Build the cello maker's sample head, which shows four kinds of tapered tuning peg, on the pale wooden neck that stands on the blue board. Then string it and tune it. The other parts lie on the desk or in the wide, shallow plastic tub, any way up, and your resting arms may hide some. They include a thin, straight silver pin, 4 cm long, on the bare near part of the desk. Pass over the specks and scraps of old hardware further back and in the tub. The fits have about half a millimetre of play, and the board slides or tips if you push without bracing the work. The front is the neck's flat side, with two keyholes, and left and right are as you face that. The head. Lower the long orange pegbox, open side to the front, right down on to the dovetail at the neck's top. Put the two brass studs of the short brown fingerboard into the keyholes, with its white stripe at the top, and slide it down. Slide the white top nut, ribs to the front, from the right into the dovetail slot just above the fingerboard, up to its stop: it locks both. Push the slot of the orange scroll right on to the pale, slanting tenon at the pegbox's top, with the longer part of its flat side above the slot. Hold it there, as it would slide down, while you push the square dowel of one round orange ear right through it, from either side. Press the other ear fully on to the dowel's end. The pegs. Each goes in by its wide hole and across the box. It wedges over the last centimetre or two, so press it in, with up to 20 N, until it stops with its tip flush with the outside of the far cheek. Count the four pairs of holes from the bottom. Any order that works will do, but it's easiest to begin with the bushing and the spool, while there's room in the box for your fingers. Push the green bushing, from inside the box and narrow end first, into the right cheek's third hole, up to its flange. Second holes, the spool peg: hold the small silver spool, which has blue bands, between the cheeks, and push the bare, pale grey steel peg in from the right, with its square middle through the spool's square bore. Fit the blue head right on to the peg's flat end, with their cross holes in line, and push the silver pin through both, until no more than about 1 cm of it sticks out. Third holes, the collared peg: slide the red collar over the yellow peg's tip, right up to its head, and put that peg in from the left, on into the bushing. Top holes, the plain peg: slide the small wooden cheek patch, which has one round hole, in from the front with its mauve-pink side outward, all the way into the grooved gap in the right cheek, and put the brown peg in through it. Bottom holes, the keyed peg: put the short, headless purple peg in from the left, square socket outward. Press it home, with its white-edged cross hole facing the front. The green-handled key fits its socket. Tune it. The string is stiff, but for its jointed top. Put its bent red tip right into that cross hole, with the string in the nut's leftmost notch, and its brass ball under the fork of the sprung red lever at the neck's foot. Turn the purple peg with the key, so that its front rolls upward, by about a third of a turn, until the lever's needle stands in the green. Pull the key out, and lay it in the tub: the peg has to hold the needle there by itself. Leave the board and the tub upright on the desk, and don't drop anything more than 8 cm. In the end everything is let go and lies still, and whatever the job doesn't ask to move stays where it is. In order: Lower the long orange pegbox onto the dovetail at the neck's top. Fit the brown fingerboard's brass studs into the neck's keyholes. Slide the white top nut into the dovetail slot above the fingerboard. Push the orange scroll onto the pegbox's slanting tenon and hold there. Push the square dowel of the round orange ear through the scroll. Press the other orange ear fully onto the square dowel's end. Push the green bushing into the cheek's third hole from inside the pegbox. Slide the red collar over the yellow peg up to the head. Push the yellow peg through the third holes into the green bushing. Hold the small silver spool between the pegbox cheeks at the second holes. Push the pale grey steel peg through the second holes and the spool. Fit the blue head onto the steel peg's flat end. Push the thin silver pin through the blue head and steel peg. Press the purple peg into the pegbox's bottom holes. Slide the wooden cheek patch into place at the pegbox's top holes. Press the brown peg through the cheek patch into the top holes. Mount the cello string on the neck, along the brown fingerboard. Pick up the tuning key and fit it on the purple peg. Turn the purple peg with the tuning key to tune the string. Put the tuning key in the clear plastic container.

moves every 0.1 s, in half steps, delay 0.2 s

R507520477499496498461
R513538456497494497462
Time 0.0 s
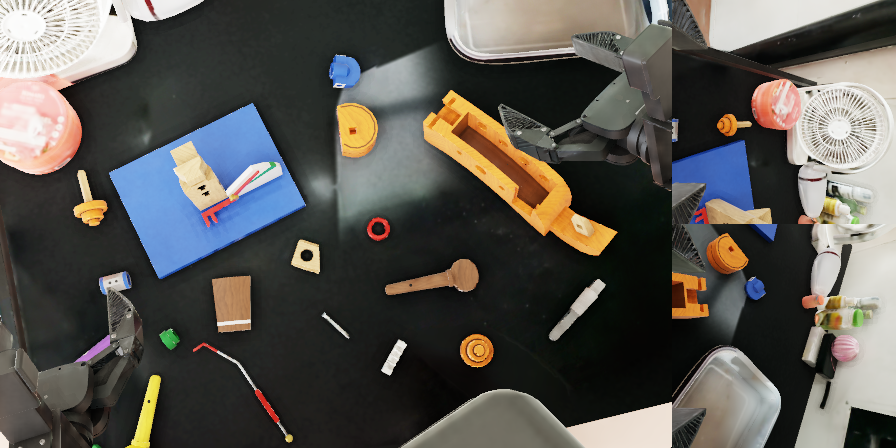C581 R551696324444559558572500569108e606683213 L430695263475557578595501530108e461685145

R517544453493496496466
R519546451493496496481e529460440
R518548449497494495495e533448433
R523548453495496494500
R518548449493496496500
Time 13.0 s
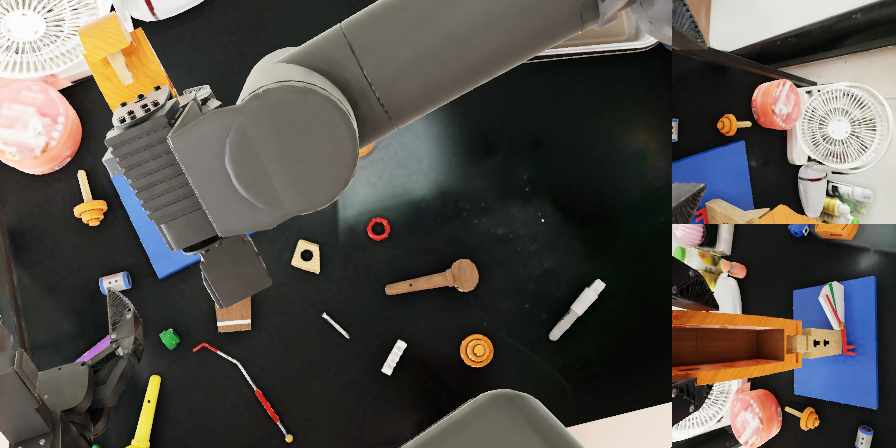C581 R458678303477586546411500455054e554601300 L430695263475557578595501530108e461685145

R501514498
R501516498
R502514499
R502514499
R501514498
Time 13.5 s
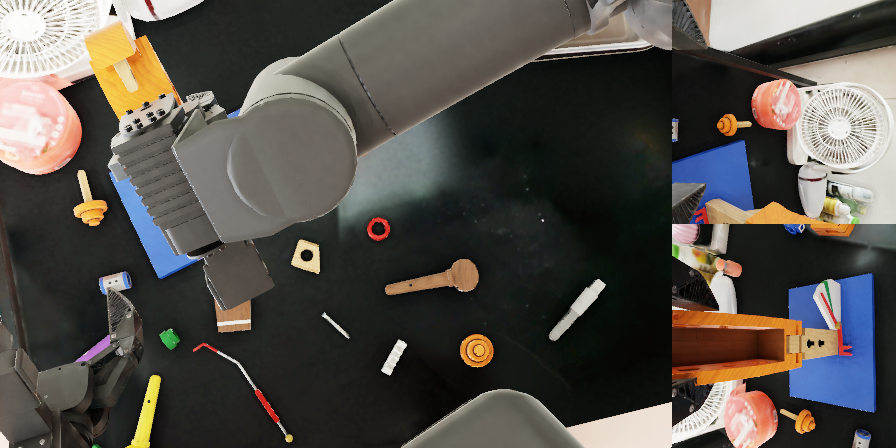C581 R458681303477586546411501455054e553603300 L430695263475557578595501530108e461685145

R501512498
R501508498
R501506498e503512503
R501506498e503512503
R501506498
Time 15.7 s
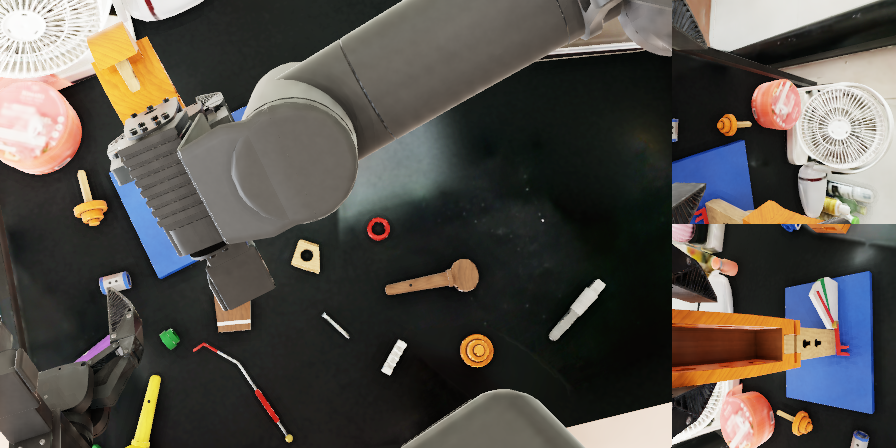C581 R458683303477586546411500455068e554604300 L430695263475557578595501530108e460684143

R505482489 L481492480
R510466480 L461486457
R507464483 L457488457e477466447
R511472476498498499500 L457488456e473456439
R519476464496496499500 L451488447
R516480469 L458492454
R520496462494496498490 L478498477
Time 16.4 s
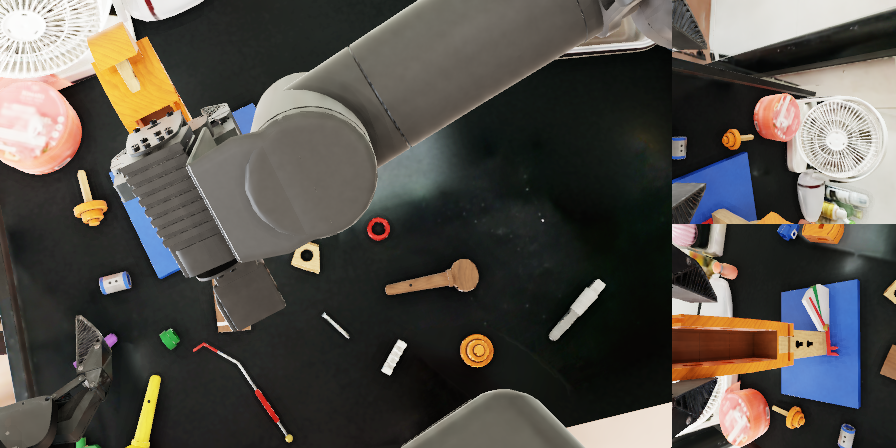C581 R461677297478587545411501454068e555602300 L422691255476556579596500529108e457679135

R528508448491496495490 L495500494e480474475
R525508453493498496492 Le474472475
R522522455489500495500 L497506495
R522536448485504493500 L499504498
R523542444485504493500
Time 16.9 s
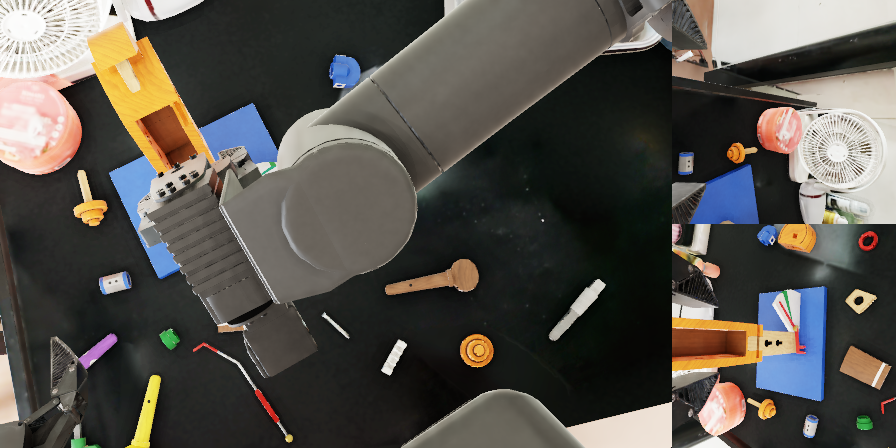C581 R467678285480590538413501451059e556603301 L418690250475557578595501530108e454672128

R519548445483508493500 Le485484487
R515556450481512492500 Le484480485
R513554458481512492500 L499504496
R507560464481516492500
R501566469479522494500
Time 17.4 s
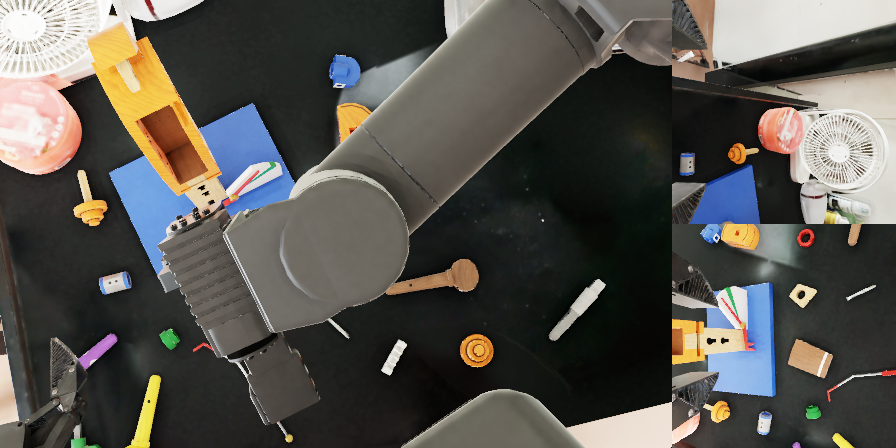C581 R471689274487595527409500458059e553610301 L418691250475557578595501530108e452670127

R501556475483518495500
R498552480483520495500 Le485482489
R495552484483522495500 Le485482489
R494550486485520495500
R496530493492512498500
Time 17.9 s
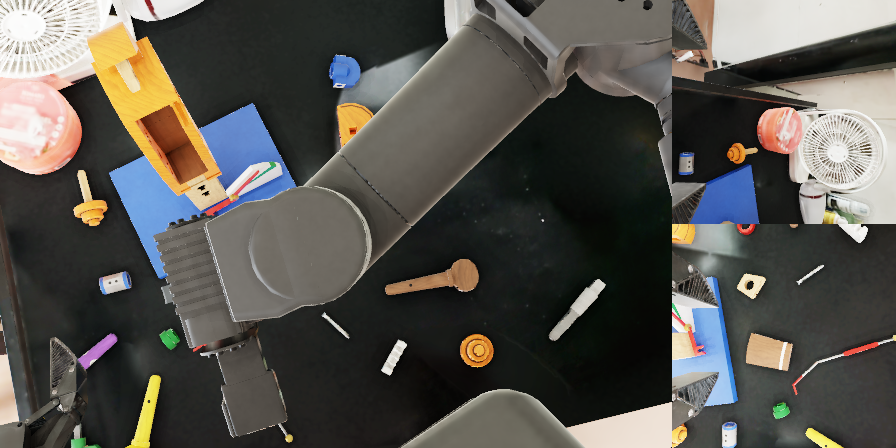C581 R471704267496599512403499475059e549621300 L418691250475557578595501530108e451669125

R495524494492510498500e499534496
R495524496492510498500e501536496
R495524496492510500500 Le486482490
R495518496494510500500 Le485482489
R496516499494508498500
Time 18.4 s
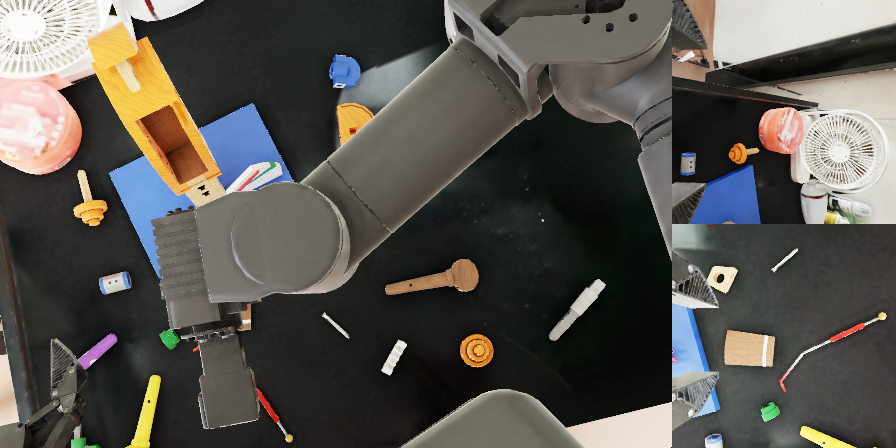C581 R471711265499600505401500484059e548629299 L418690250475556579595501530108e450668125

R496514499496506499500
R496512499496506499500
R497512497496506499500
R496512499496506501500 Le486484491
R496508499 Le486482491
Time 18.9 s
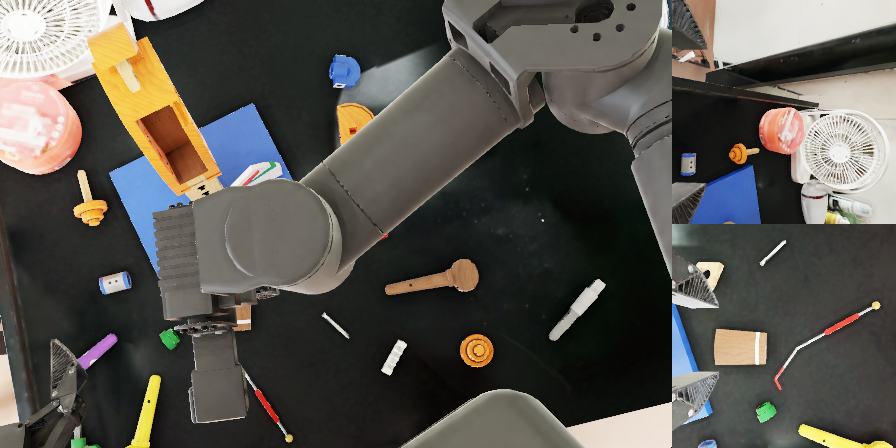C581 R470715264500600501401500489059e548632298 L418691250475557578595501530108e449666123

R499504502
R498500506e502510499
R498500506
hold
hold
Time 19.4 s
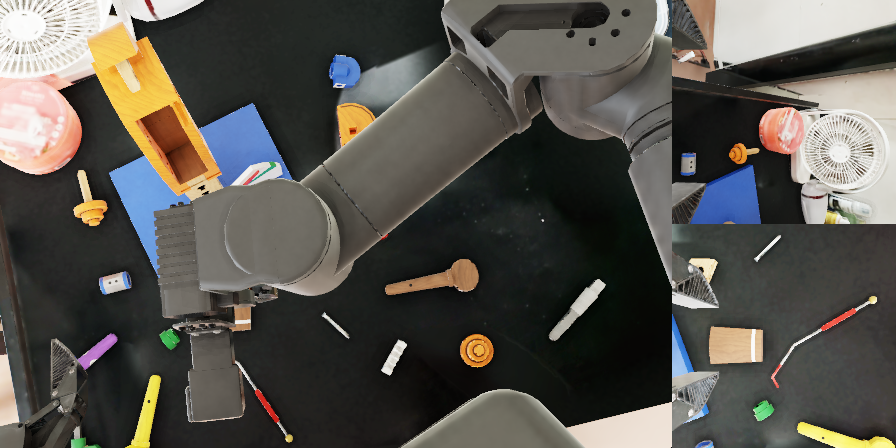C581 R470716263500600500400500490059e548634298 L418691250475557578595501530108e448664123

hold
hold
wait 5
R499524496
R499542491500502500500
R502548486
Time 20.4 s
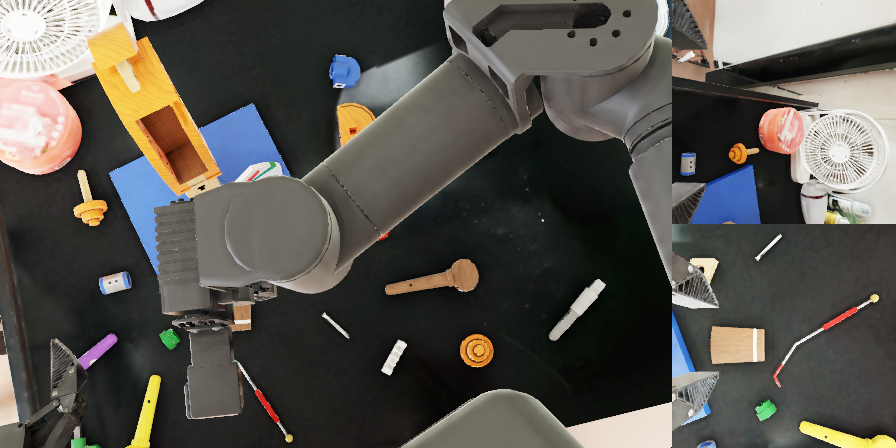C581 R469717264499600500400499491059e548635298 L418691250475557578595501530108e447664122

R501532490
R500526494
R499524498
R499524496e500524492
R499514496e502522494
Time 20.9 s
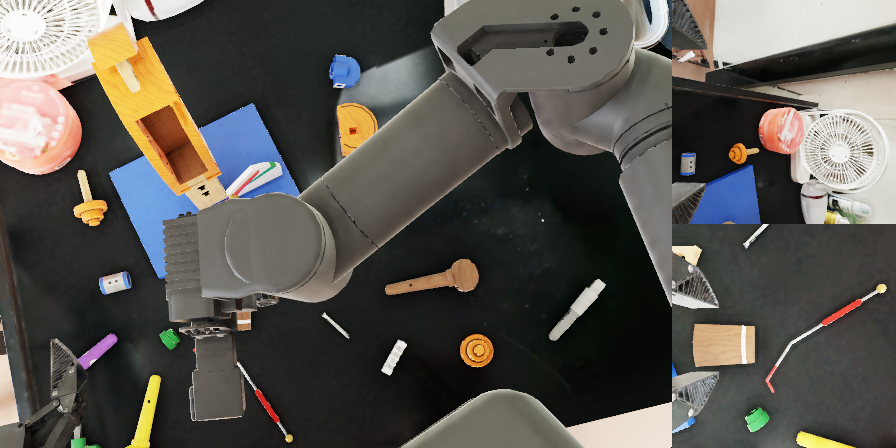C581 R469725263499600500400499492059e547639296 L418691250475557578595501530108e447664122

R500512492
R499510498
R499512498
R499514496
R499514496
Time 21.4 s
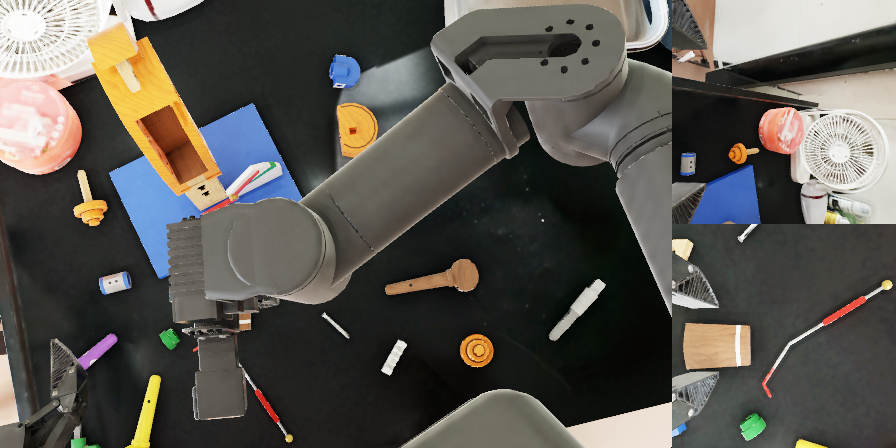C581 R469729263500600500400500492059e548642295 L418691250475557578595501530108e447664122

R499510496
R499506498500500500460
R499502496500500500460e501510496
R499500498500500500460
R502504494498500499467
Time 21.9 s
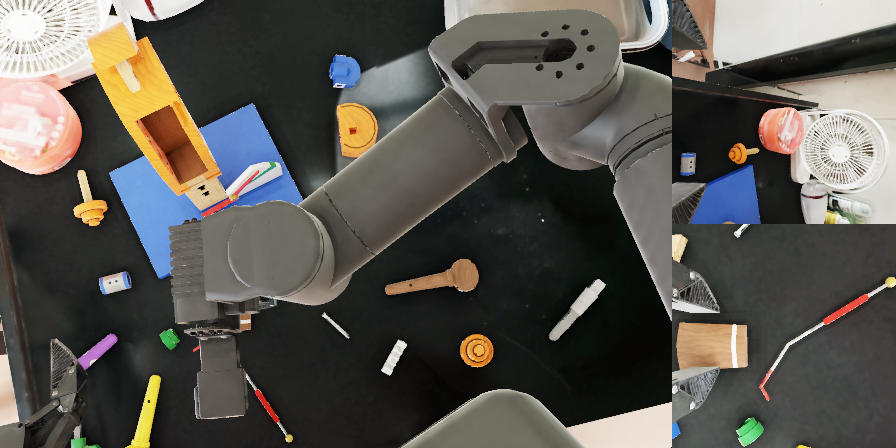C581 R469730263500600500400500492041e548643295 L418691250475557578595501530108e447664122

R504508495498500499477
R506508495499500498488
R507508496
R507506496
R507506496
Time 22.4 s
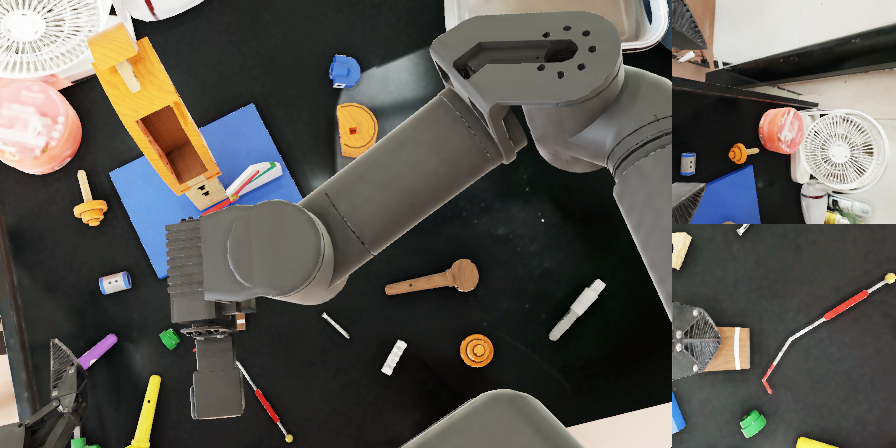C581 R468729263499600500400499492000e548644295 L418691250475557578595501530108e447664122

R507508496
R507508496
R507506496
R507506496
R507508496
R507508496
R507506496
R507506496
R507508496
R507508496
R507506496
R507506496
R507508496
R507508496499500498540
R507506496499500498540
R506508495499500498540
R500500500500500500534
R500500500500500500522
R498498499500500500512
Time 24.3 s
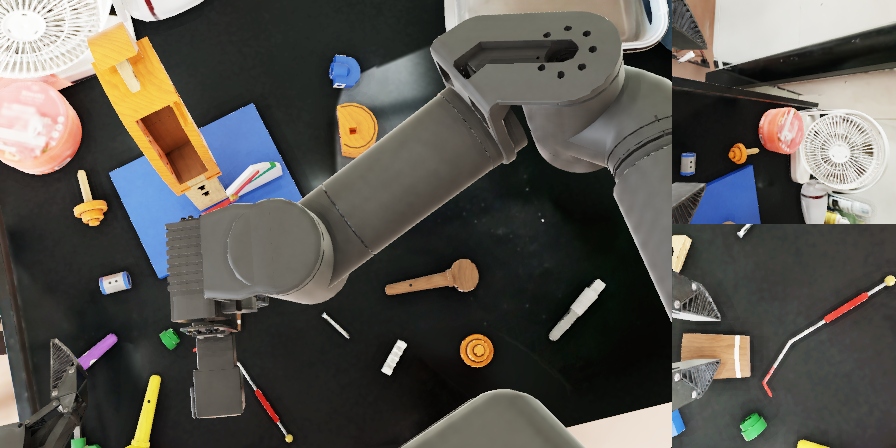C581 R469730263500600500400500493045e548644295 L418691250475557578595501530108e447664122

hold
hold
hold
R501488498
R499476498
R494478494
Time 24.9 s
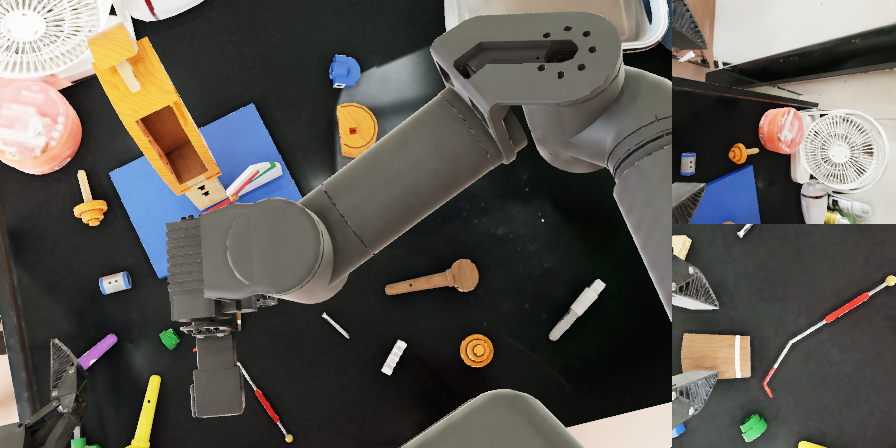C581 R469729263501600500400501493057e548644295 L418691250475557578595501530108e447664122

R492490493
R491496489498498501500
R489494488
R488496490
R492498491
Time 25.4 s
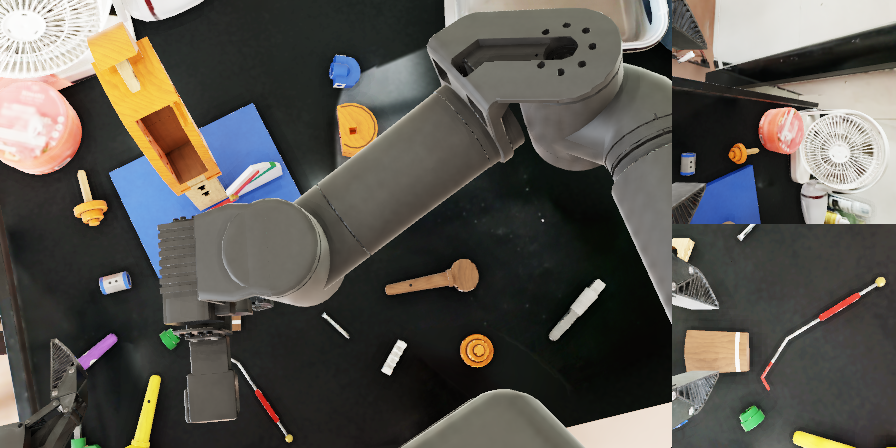C581 R467726262500600499400500492057e547643295 L418691250475557578595501530108e447664122

R497498497
Re501512496
Re501512496
R499502496
hold
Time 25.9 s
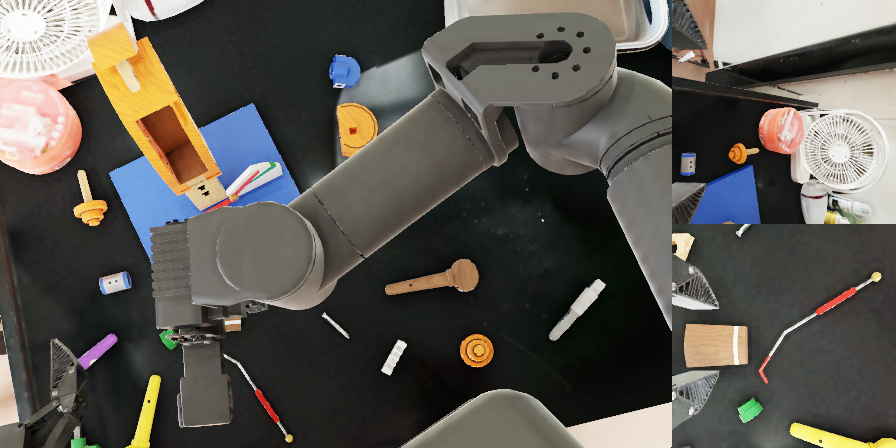C581 R466725261500600499400500492057e546644294 L418691250475557578595501530108e447664122

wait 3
R500510500
R500520500
R502524499501498498500
R501522498
R499518498
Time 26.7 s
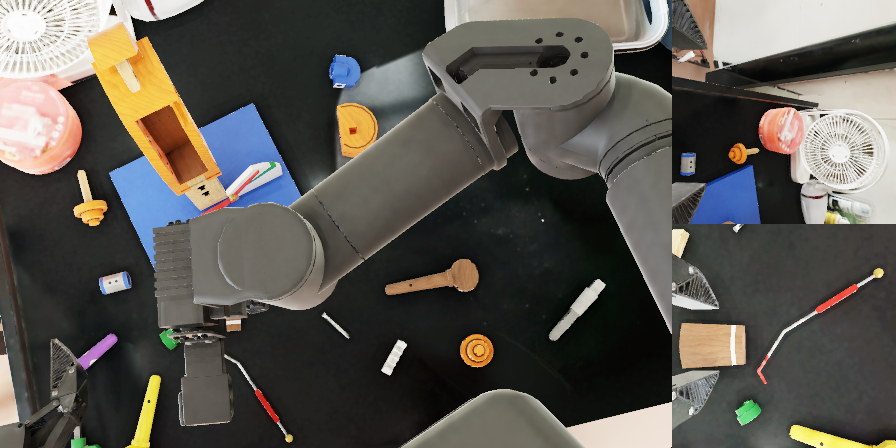C581 R467728261500600499400500492057e546645293 L418691250475557578595501530108e447664122

R499510498
R501510496
R499512496e504518493
R501514496e504520493
R502514494
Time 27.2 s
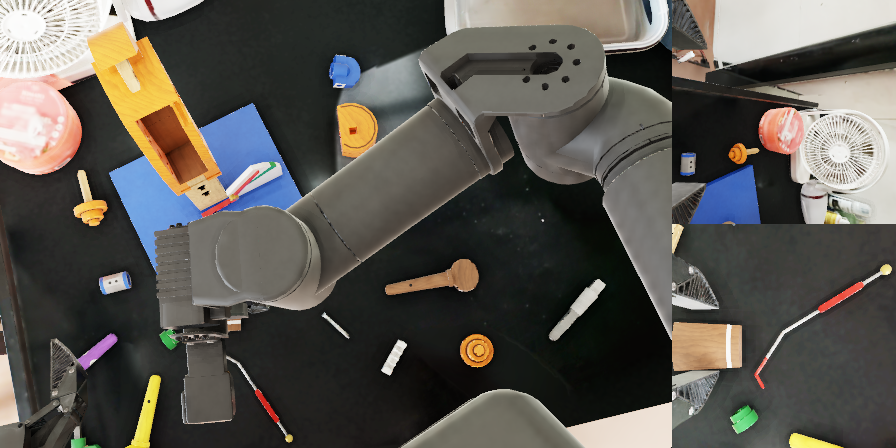C581 R466732262500600500400500491057e546647293 L418691250475557578595501530108e447664122

R501508498498500499460
R498502499498498499460
R499500498500498500460
R499500498500500500460
R499500498500500500460
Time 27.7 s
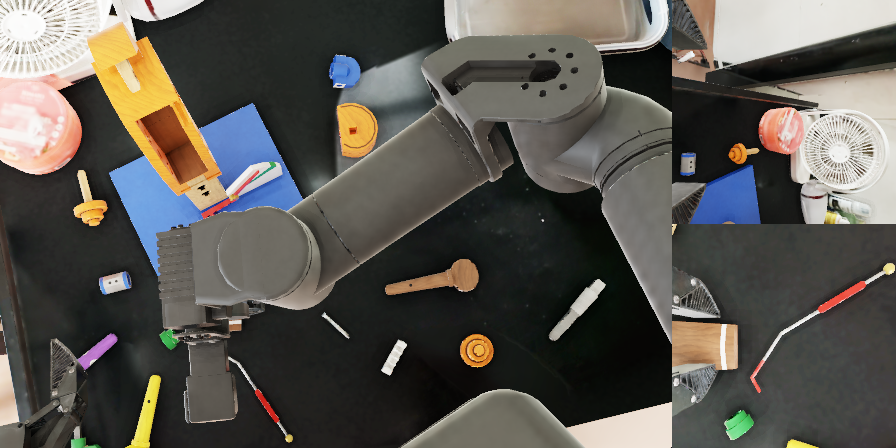C581 R467733261501600499400501491042e546649292 L418691250475557578595501530108e447664122

R499500498500500500460
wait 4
R500480500499502502490 L521516492489512495500
R500460500499502504490 L543532484480524490500
R499456502497506510490 L544536480478528491500
R498462506496512511490 L544536480476528489500
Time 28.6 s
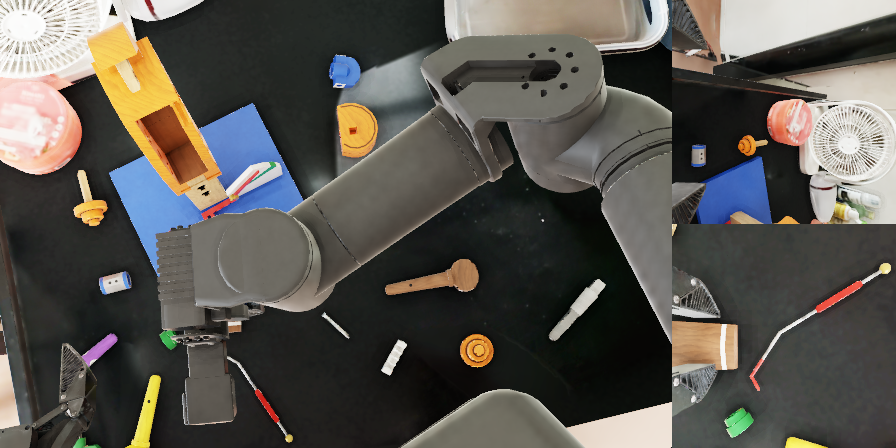C581 R467731261500600499400500492042e547649292 L422693249481562577597499524108e444662123

R500474506495518517490 L544536480476528489500
R499482504495520522490 L541534481476526490500
R503492505493524523490 L548538479476528489500e427452528
R501494502492526525490 L546538481476528489500e426444532
R505496506490526524490 L529526486483516493500
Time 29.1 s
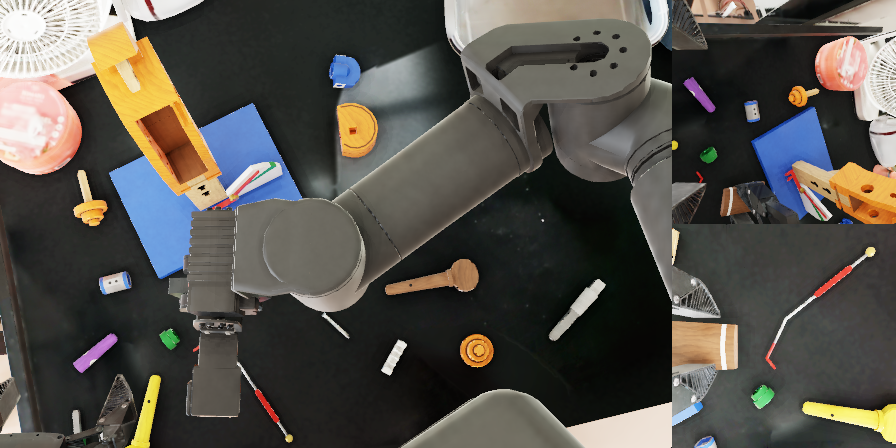C581 R465724262485599497401486506042e556650294 L434703243507577563600491500108e430655127

R504498501490526526490e564544482 L507510496494506498500
R505498506492528527490e563546478
R506498500490526524490
R504496501490526524490
R503496505492526525490 Le497488497
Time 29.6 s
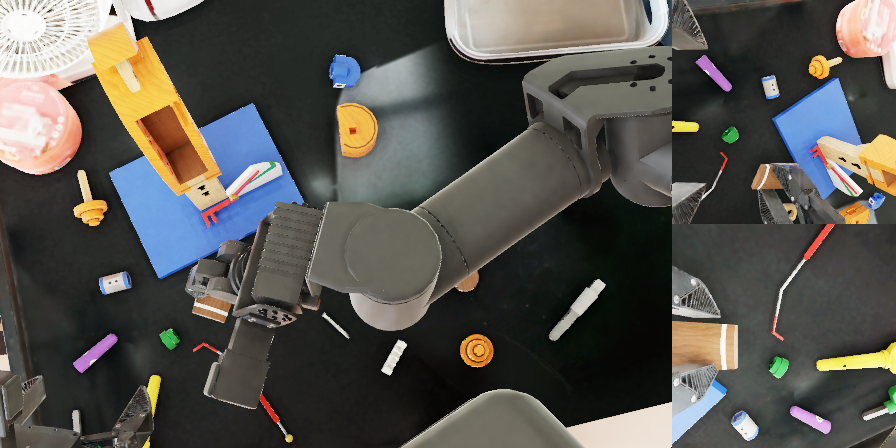C581 R465723264461592497412464531042e570659291 L439707242516582555599487491108e421649131

R505498504490526524490 Le495486496
R505498504490526524490
R505498504490528524490
R505498504490528524490
R505498504490526526490
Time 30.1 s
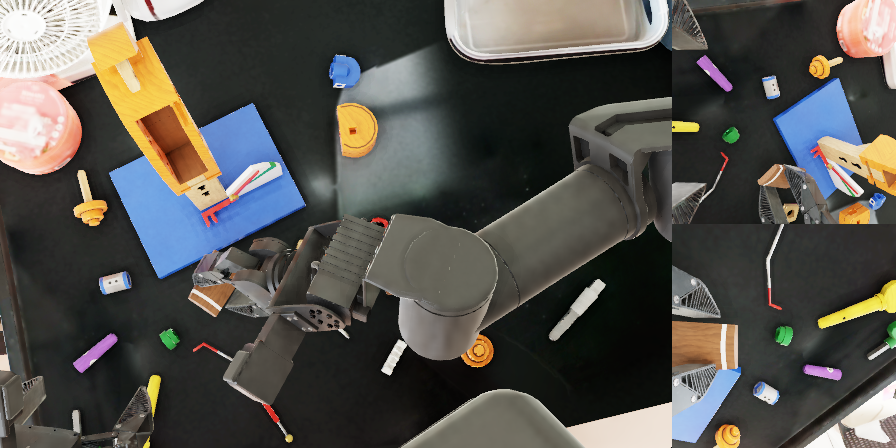C581 R464721267439579504435447554042e584669282 L439707241516582555599487491108e420647131

R507498504490526524490
R507500504490526524490
R505498504490526524490
R507500504490526524490
R505498504490526526490
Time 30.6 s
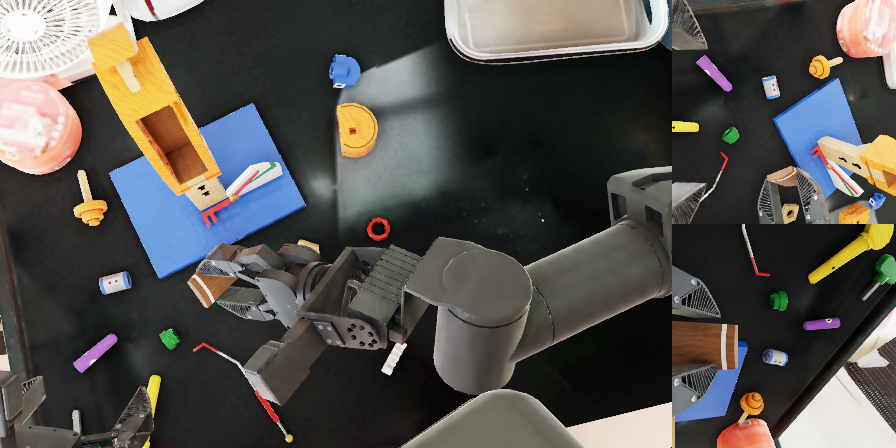C581 R464719269425565515461439569042e593676270 L439707241516582555599487491108e420647131

R505500506490526524490
R504500507490528524490
R502498507490528524490
R505502506490526524490
R504500507490526524490
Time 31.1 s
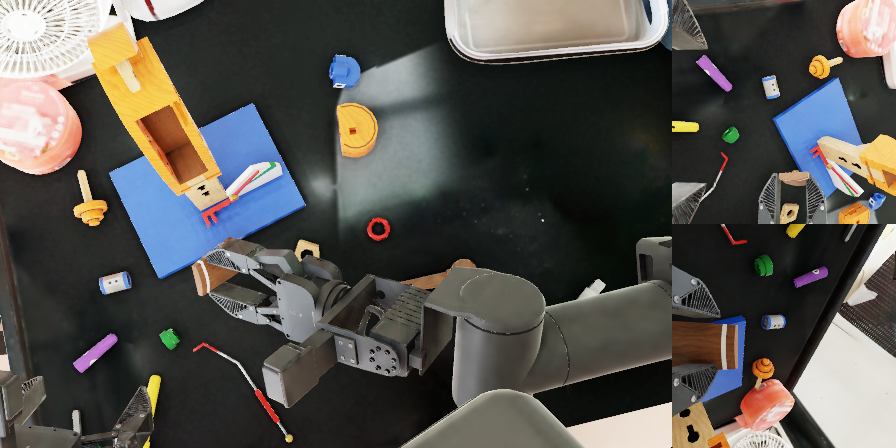C581 R464717272417547530493438578042e600682254 L439707241516582555599487491108e420647131

R505502510490526524490
R503498509490528524490
R505500510490528524490e493514433
R501498509492526527490
R505502512492526525490
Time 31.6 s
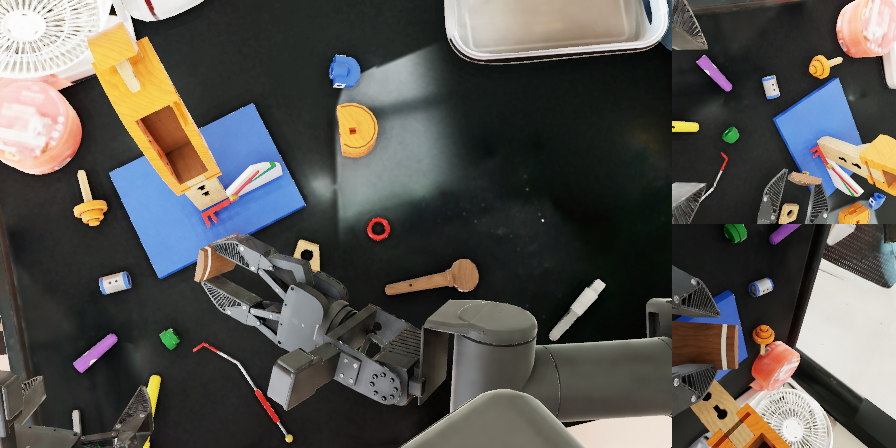C581 R464714275418528549530447580042e601686238 L439707241516582555599487491108e420647131

R504500514490526524490
R502498513490526524490
R502496513492528525490
R502496513492528525490
R502496515490526526490
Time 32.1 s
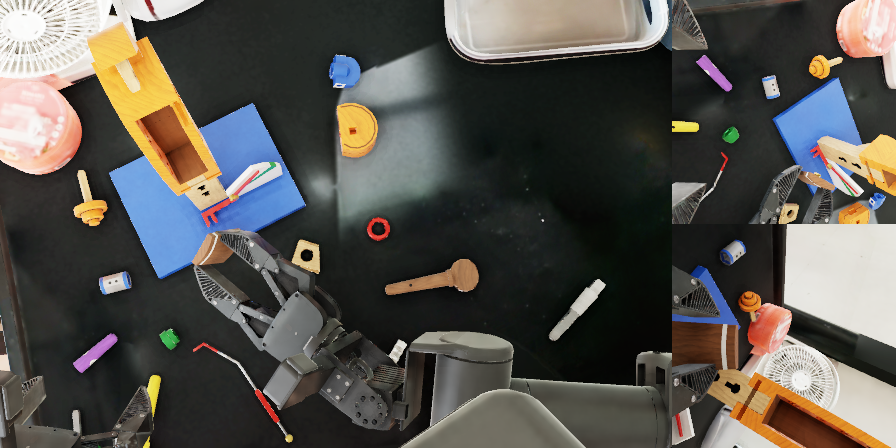C581 R465713279426515565556461573042e596689226 L439707241516582555599487491108e420647131

R501496517492526527490
R502494520492526525490
R501494517492526525490e455510503
R500492521493524523490e457510518
R490490520497516518490
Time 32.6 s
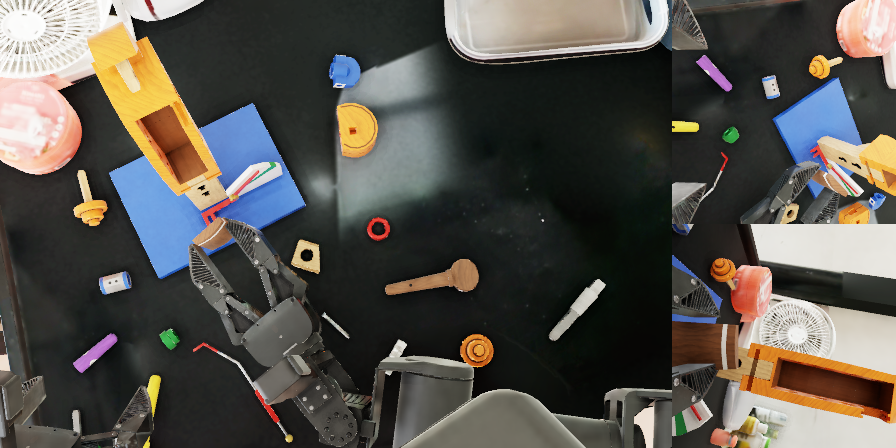C581 R466711284444504583582485556042e585691219 L439707241516582555599487491108e420647131

R493490517498512512490
R495496515498508508490
R497496516498506506490e486504538
R497496516498506506490e489504549
R491490514503502505490
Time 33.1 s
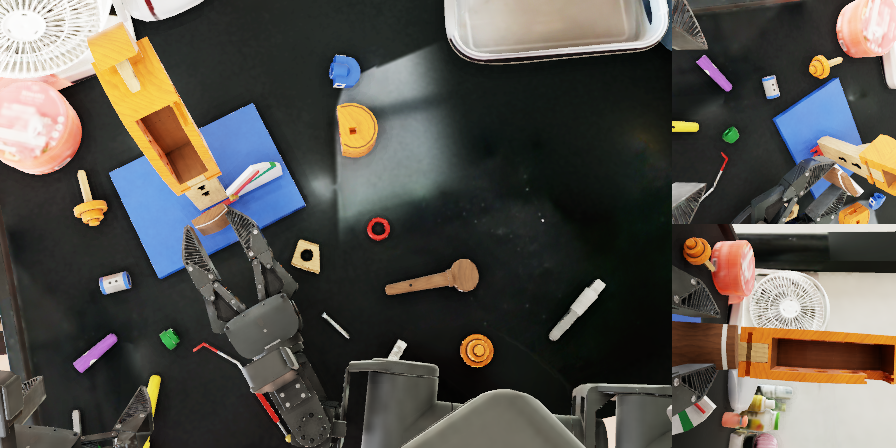C581 R465710287453502588588496547042e578692221 L439707241516582555599487491108e420647131

R494492513501504504490
R496496511501504504490
R498496508e492500525
R501500504e499500525
R498496501
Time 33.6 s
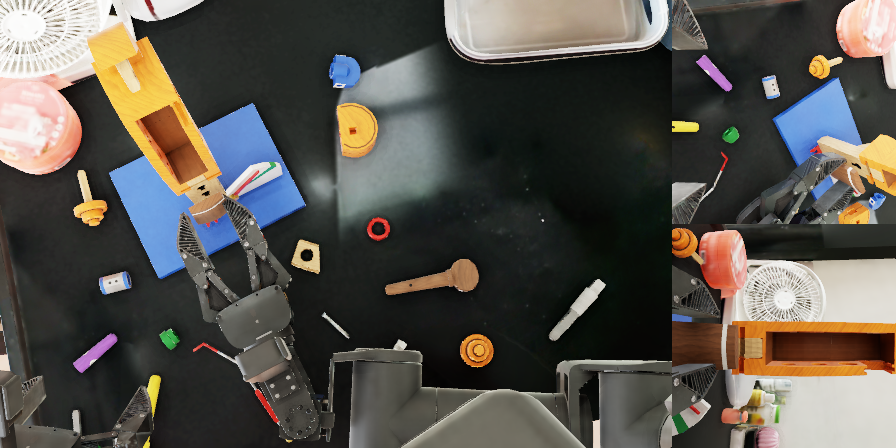C581 R464709290456500590590499544042e575693227 L439707241516582555599487491108e420647131

hold
hold
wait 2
R500500508498502499490
R496500513
R495498515498504499490
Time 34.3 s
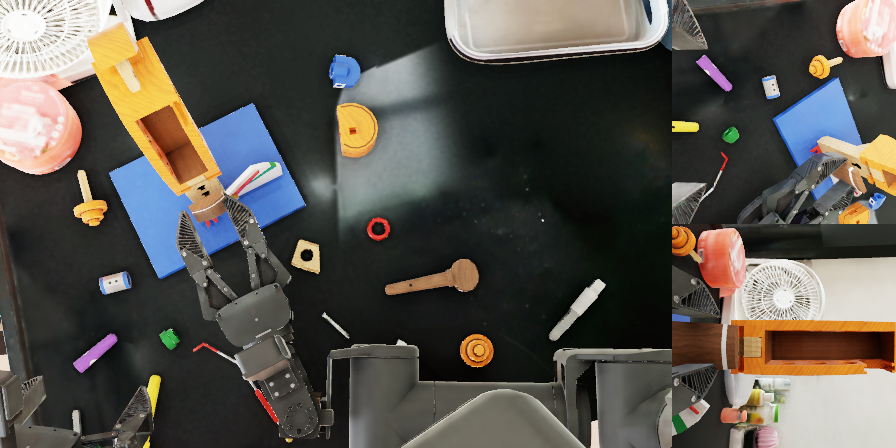C581 R464709290456500590590498544042e575693230 L439707241516582555599487491108e420647131

R495498509e493498531
R496498507e495498538
R491494510
R493498510
R495500511
